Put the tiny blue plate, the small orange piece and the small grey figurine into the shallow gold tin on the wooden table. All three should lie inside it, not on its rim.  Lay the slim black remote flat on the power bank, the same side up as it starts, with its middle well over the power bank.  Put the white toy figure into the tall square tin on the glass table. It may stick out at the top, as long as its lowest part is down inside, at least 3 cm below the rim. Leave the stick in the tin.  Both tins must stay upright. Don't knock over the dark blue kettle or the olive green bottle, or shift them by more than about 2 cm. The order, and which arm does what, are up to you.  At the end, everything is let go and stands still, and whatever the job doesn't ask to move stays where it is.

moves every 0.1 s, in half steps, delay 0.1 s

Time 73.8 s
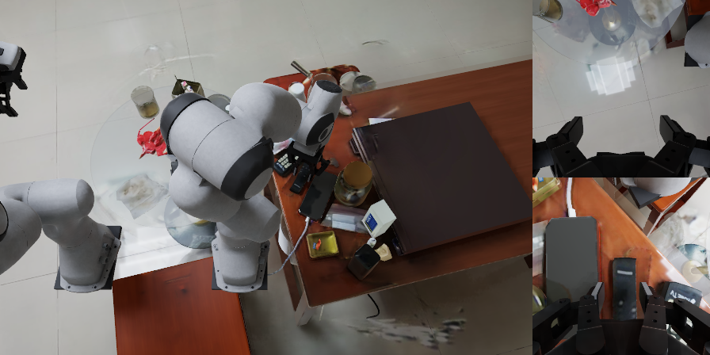C564 R527787390486595472411501546040e478651335 L329728416498600501499501400085e361663300

R497504511
R498502505
hold
hold
hold
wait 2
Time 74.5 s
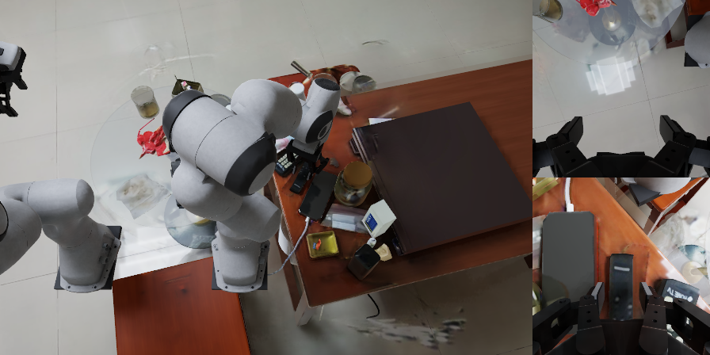C564 R527787391486595472411501545040e479651337 L329728416498600501499501400085e361663300

hold
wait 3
R498512496
R497522495
R496528493
R500518496
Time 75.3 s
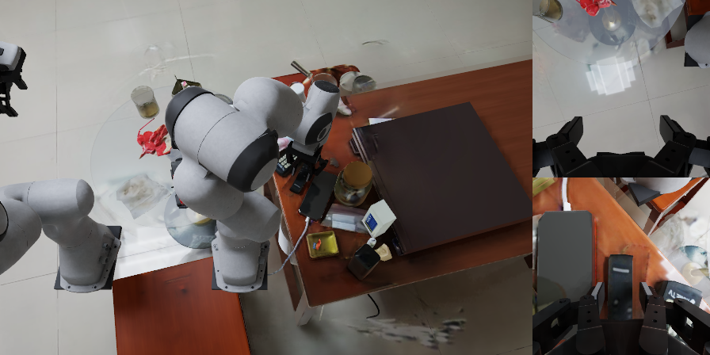C564 R526790391486595472411500545040e480651339 L329728416498600501499501400085e361663300

R501512497
R501512497502502499500
R500514496
R500514496
R498514496
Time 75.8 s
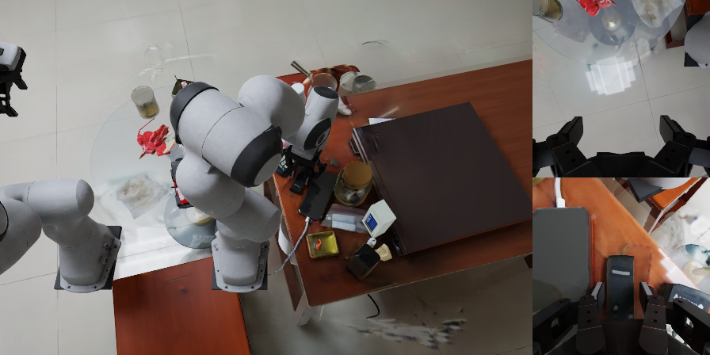C564 R526794390486595472411500546040e482650341 L329728416498600501499501400085e361663300

R498514496
R499508498
hold
R502500499500500500460
R502500499500500500460
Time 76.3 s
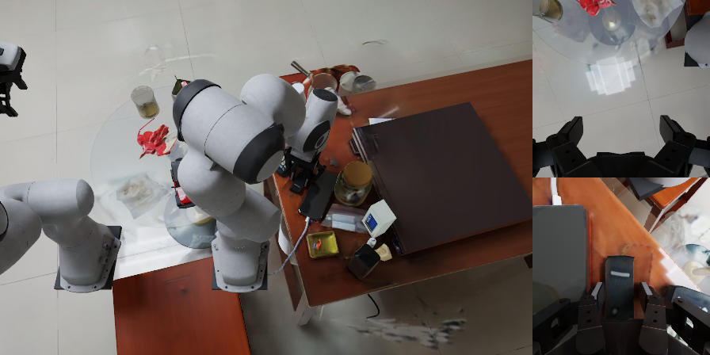C564 R526796390486595472411500546038e482651343 L329728416498600501499501400085e361663300

R502500499500500500464
R502500499500500500467
R500500500500500500467
R500500500500500500467
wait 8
R502484504
R505466509
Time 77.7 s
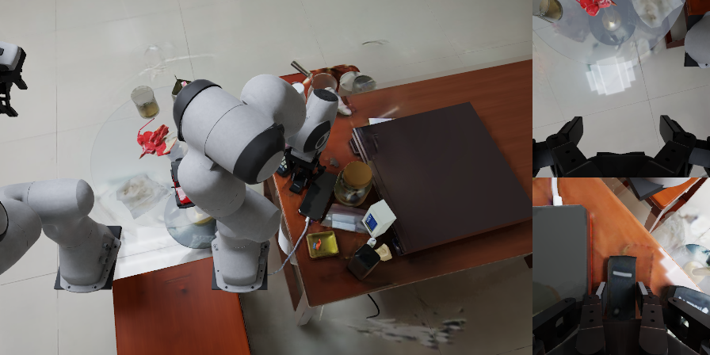C564 R526795390485595472411500546032e482651342 L329728416498600501499501400085e361663300

R506458503
R506464495500504500490
R510478472500508500490
R521480458500510500490
R525486444500510500490
